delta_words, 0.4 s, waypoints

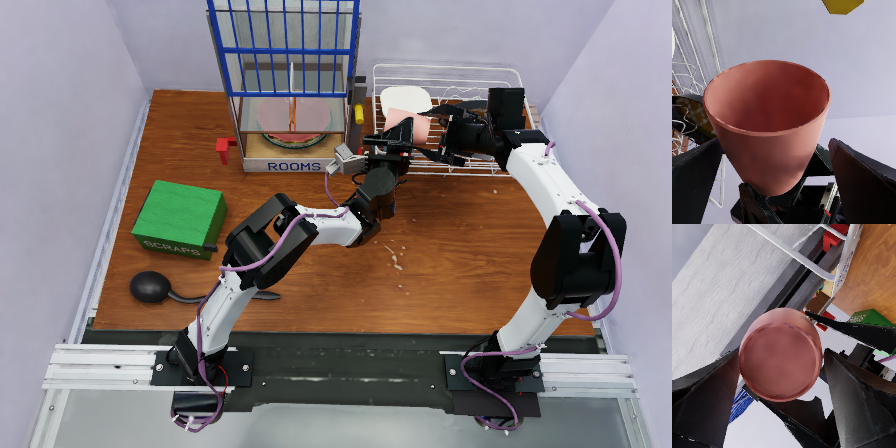R 220 713 631, -56 59 58, -15 62 -77, 67. L 180 714 625, 11 -15 98, -9 -99 -14, 84. Camera 934, 4 87 48, 100 -5 0

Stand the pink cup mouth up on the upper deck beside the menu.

R up 1 close 41 L right 4 down 5 tipaway 0 open 1
